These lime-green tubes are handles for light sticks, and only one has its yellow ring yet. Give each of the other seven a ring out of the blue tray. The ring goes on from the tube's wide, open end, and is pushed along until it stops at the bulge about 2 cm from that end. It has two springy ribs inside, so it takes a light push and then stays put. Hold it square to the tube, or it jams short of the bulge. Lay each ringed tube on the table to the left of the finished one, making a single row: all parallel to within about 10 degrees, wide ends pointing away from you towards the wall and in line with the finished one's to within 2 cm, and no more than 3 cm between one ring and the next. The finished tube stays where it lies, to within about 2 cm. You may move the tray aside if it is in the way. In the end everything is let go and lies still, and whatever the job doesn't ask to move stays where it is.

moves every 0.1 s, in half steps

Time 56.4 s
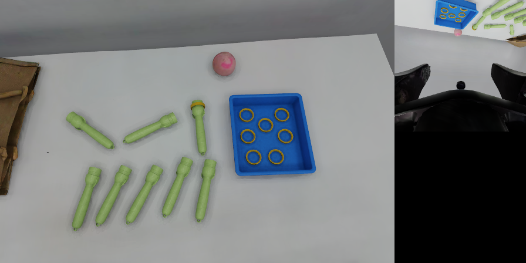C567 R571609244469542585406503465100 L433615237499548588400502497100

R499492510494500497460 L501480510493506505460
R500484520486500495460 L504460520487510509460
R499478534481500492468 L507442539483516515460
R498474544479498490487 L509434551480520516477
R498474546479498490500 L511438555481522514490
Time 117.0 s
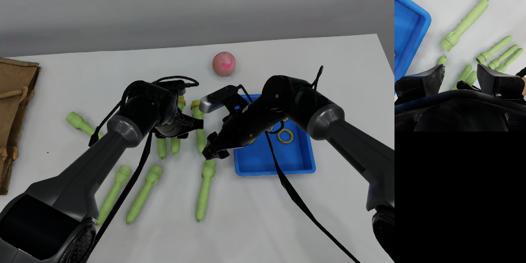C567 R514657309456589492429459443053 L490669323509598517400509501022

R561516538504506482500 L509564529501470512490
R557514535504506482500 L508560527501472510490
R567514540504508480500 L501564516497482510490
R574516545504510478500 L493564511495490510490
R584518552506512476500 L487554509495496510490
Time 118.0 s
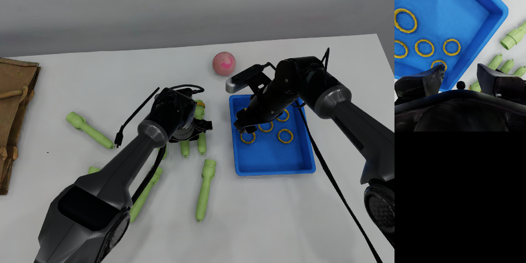C567 R537664328482598506417488445053 L494684326501599513401503487029

R594518547506512472500 L484486503506500503511
R592524544504514474500 L484464501508500501500
R575532533500512480500 L466448495510506501508
R558540521495510486500 L449436491512512501508
R545536512493508489500 L443446491512516501500
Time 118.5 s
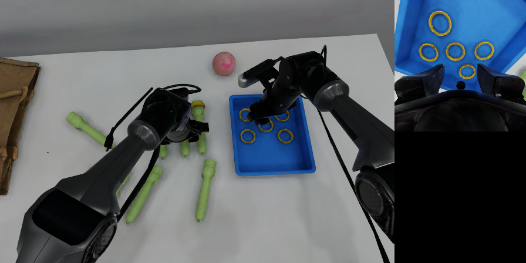C567 R548671336496600509414501449053 L491676322502599515401504490042

R530532503493504491500 L429464484508520503500
R520526498493504493500 L418478477504522504500
R514524495492502495500 L416484470501522506500
R514514495494502495500 L421488465502522504500
R516504495 L421488459502522504500
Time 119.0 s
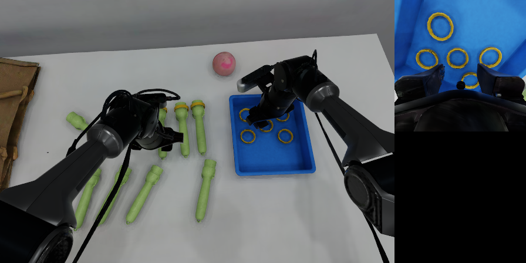C567 R549677336498600505414501449053 L476671315502599514400502504042

R516496497 L428490457502522502500
R516494497 L430492454502520502500
R516494497 L430494448502520502500
R516496497 L432496448502518502500
R516496497 L435498444502518502500
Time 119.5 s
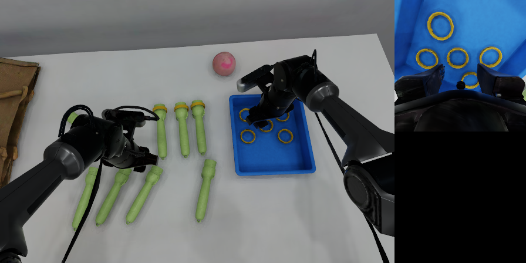C567 R549677336498600506414501449053 L464669303504599512402502518042

R518496496 L437498440504518502500
R518496496 L441500440504518504500
R518496496 L445504439502518504500
R516496495 L451506443502516502500
R516496495 L454508450502514502500
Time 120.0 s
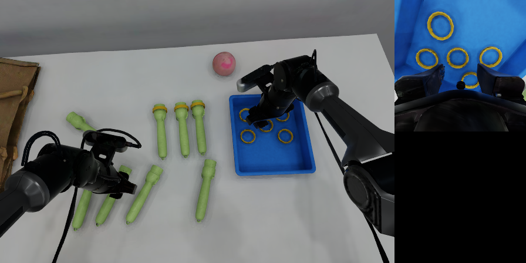C567 R549677336498600506414501449053 L454668290504599510404501529042

R518496496 L462508458504512502500
R518496496 L472506473504508502500
R518496496 L481514484504506500500
R516496495 L485522491
R516496495 L487526491502504500500
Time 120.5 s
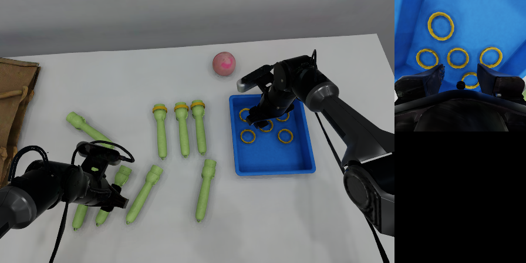C567 R549677336498600505414501449053 L451670285505599511406501533042

R514496495 L487526491
R512496495 L487526489
R512496497 L485528489500504502500
R512496497 L485530489
R512496497 L487528489
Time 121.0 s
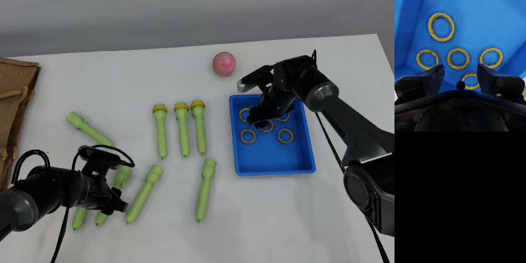C567 R549677336499600505414501449053 L451673284505599512406501535042

R512496497 L487522489
R512496497 L489516491
R510496497 L489514493
R510496497 L489512493
R510496499 L489512493
R510496499 L489512493
R510496497 L489512493
R510496499 L489512493
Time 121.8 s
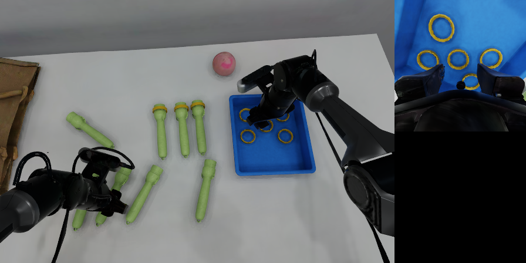C567 R549677336499600505414502449053 L451674284505599512406501535042

R510496499 L490510495
R510496499 L492508497
R510496499 L496504500
R510496499
R508496499
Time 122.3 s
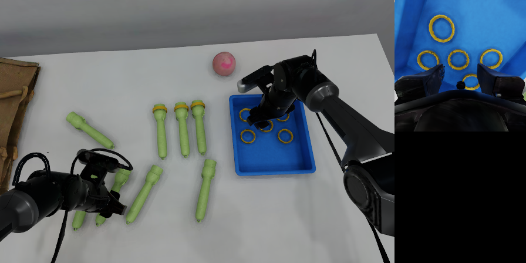C567 R550677335499600505414502449053 L449675283505599511406501535042

R508496499
R506496499
R504498498
R504498498
R504498498
R504500498
R504498498
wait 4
R502516500 L500516502
R502534500496502500500 L500534504
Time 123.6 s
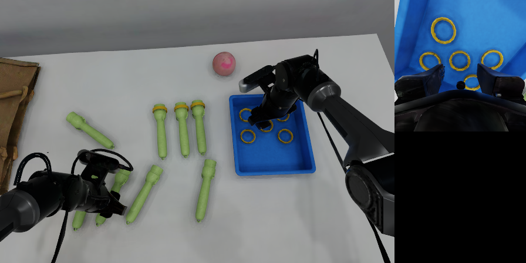C567 R551677335500600504414502449053 L449676283505599511406501535042

R500544502 L500544502
R500550502496500500500 L500544502
R499540506 L502534502
R497532510500500500500 L502526502
R495518512 L502516502
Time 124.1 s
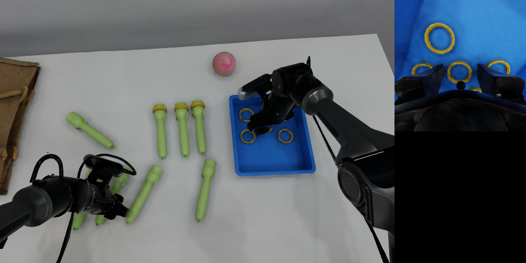C567 R551684334501600500413501450053 L449684283504599511407500536042

R495512512 L500506502
R497506508502500502460 L500502502500498500460
R497506506502500500460 L500500500500498500460
R497506506502500500462 L502500500500498500474
R495506506502500500462 L502500500500498500479
